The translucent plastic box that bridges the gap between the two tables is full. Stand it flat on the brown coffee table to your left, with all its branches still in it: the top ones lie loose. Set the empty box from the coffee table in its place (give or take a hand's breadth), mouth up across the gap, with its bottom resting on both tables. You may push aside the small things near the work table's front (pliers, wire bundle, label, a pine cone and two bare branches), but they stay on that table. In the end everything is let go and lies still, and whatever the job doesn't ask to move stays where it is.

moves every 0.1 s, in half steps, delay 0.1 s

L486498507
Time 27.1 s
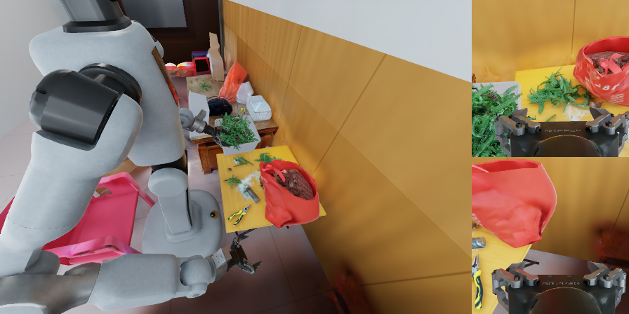C547 R524694293572559536545499411103e400593255 L496662431582557503502502400102e348586430

L470496513499498502500
L438494529501494503494
L415488540499492502494e453410511
L397490547500490504491e451392515
L396486549502492505494
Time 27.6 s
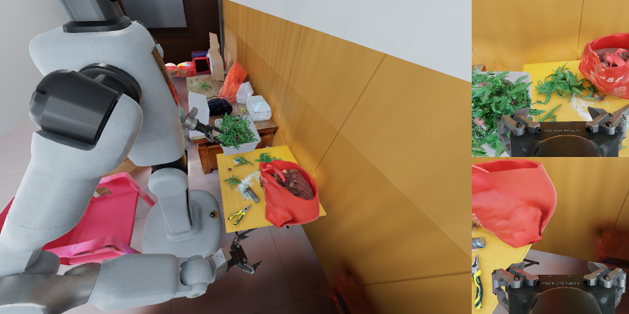C547 R524694293572559536545499411103e400593255 L481661437581559506507501400096e341571430

L394488548499492506491
L395488551500490504494
L393490550500490504491
L389494550499490506494e488402497
L390496553499490506491e496410500
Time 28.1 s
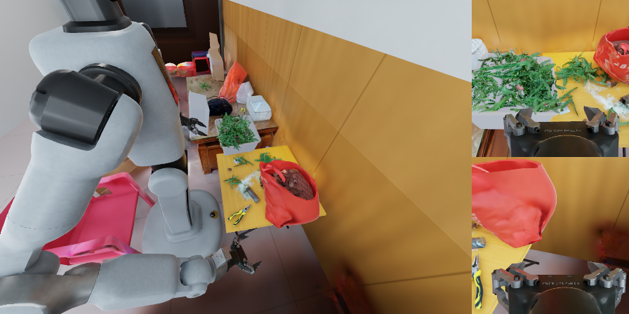C547 R524694293572559536545499411103e400593255 L454657450578561513516501401084e333545428

L393496552499492506494
L397502561501490507491
L402506565501488507494
L411512574501488507492
L417518581500486509494
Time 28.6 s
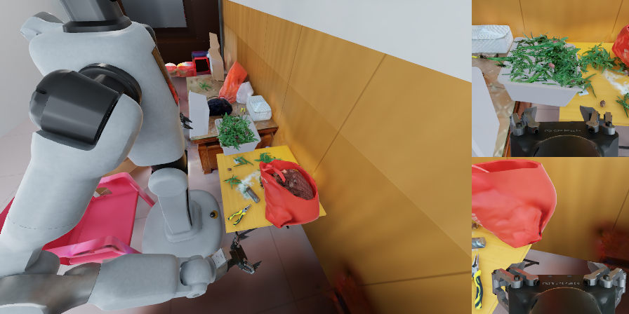C547 R524694293572559536545499411103e400593255 L429656464574565519525500403072e333529427

L431526589500486509492e497512497
L437530594501486507495e497528497
L444534602501484507493
L446540603500484509495
L458534591499486506494e501542512
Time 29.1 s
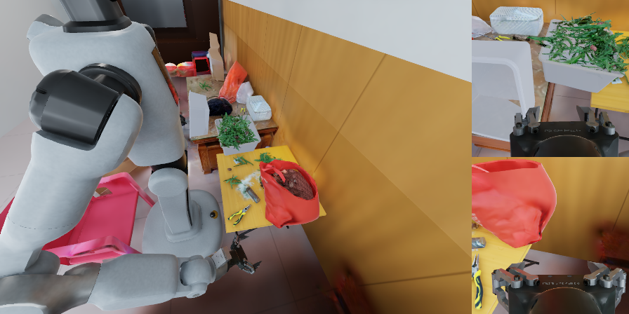C547 R524694293572559536545499411103e400593255 L413663488566569528538502407062e333532429

L461530577499488506500e499542502
L472518556500490504500
L482510536500494504500
L493506515
L497502505e499510493
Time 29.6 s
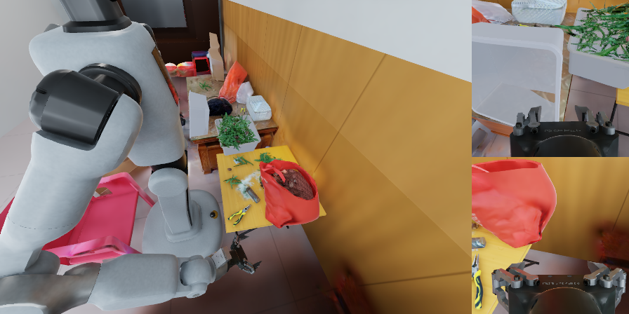C547 R524694293572559536545499411103e400593255 L407669501561572533545503411057e333539431

Le498508490
hold
hold
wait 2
L510512507501502498494
L521526512501502498494
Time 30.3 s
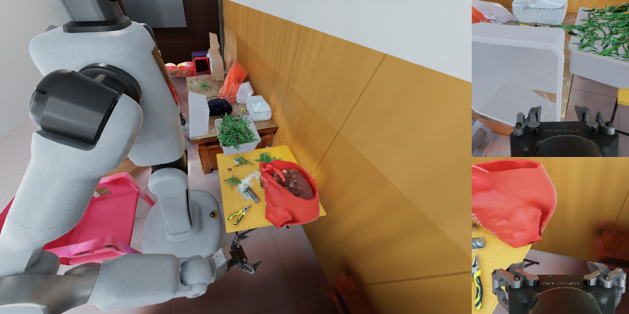C547 R524694293572559536545499411103e400593255 L407669502561572533545503411056e333541431

L536544517500502500489
L545556521498502499492
L549556523498502499488
L541556525500500500491
L537548521500500500489e520558518
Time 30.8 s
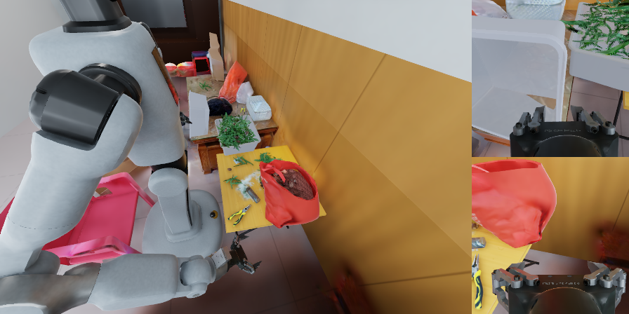C547 R524694293572559536545499411103e400593255 L418681507562572532543502410041e336553438

L531544519500500500493
L521530512500500500494
L512520508
L503510503499498502468
L502504501500500500470
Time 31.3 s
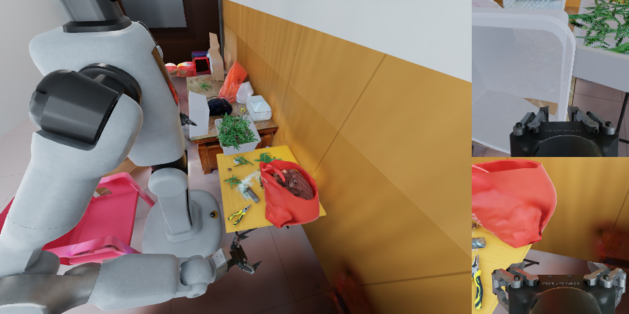C547 R524694293572559536545499411103e400593255 L424688511562572532543502410031e340563442

L501500498500500500482
L501500498500500500487
L503500499500500500487
L503500499500500500487
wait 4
L499492497502502501490
L498486495506504501490
L497468492513506501490
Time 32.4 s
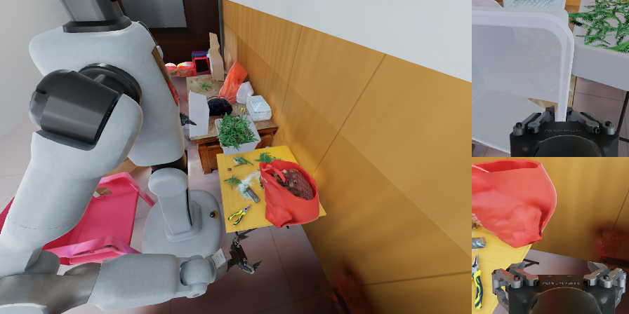C547 R524694293572559536545499411103e400593255 L424688510562572532543503410014e340562441

L497454488518508504490
L499448484526512505490
L504450478531516503490
L506456472531518503490
L503460469533518504490
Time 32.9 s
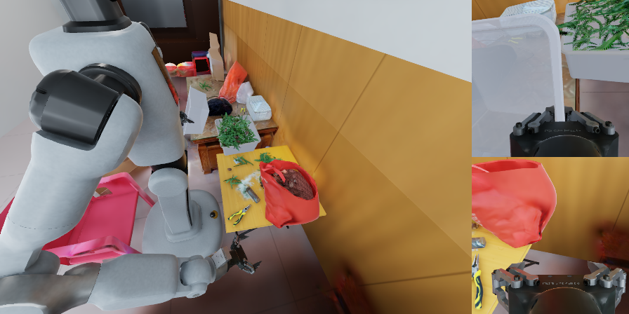C547 R524694293572559536545499411103e400593255 L422679506562568540532525409014e336555435

L502462472533516504490
L501464470529514504490
L502470481521510503490
L503478488515506500490
L505486498509504500490e499490511
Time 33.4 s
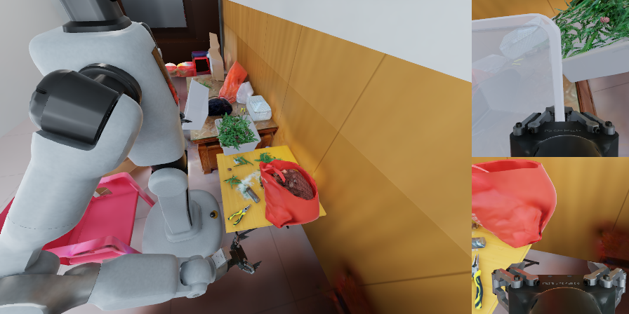C547 R524694293572559536545499411103e400593255 L421672499564561547519547414014e334551428

L504494500e501490518
L505494504
L503494503
L502494505
L503494503
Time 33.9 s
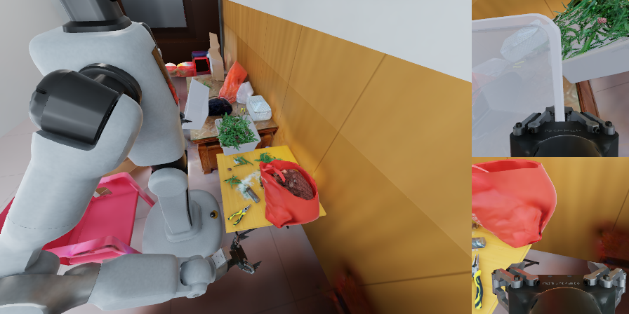C547 R524694293572559536545499411103e400593255 L421671498564560548517550415014e334549430

L502496505
L501496503
L501496503
hold
hold
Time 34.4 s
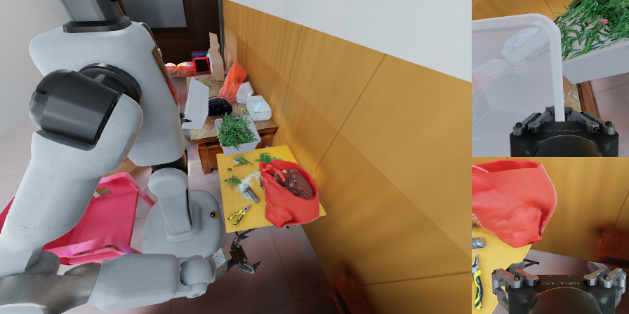C547 R524694293572559536545499411103e400593255 L421670499565559548517551415014e333549429

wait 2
L503490493504502500490
L508478484508506502490
L515462463518514504490
L522450448525522507490
L529448441527524508490e495460496
L533450443530524507490e498464504
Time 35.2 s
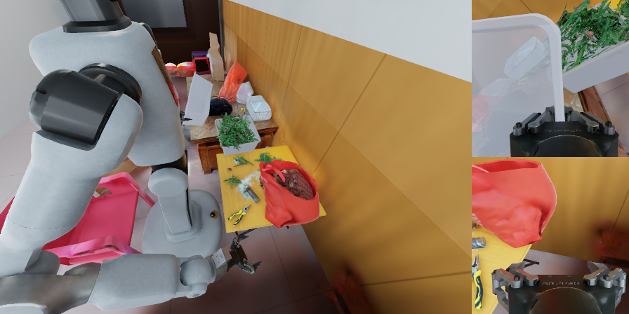C547 R524694293572559536545499411103e400593255 L424663493568554549506562422014e332545426

L541454440527526508490
L540456441527526508490
L547450447527526508490
L549452446526526510490e503468517
L560448446525528512490e504468526
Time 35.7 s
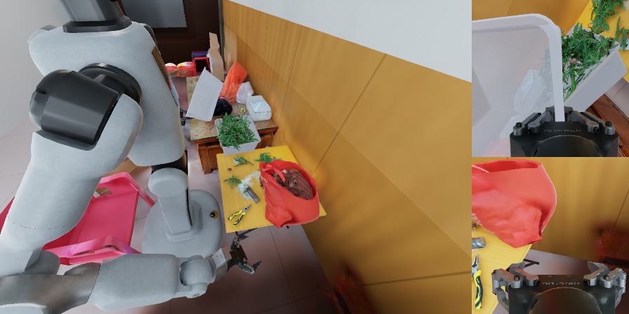C547 R524694293572559536545499411103e400593255 L434650479576547545483581444014e332537426

L568448443525528512490
L573448446525526512490
L576452445525526513490
L579458444524528515490
L579464442524528515490
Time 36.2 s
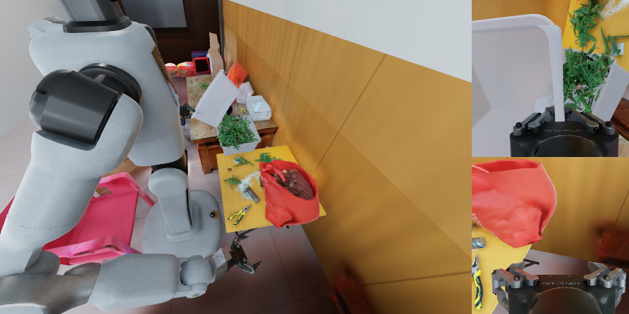C547 R524694293572559536545499411103e400593255 L453637464580548536459588476014e333532433

L574476444525528513490e505536528
L572486445525526513490e506552520
L560504451523526513490
L556512449522530510490
L544528452522530510490e514564526
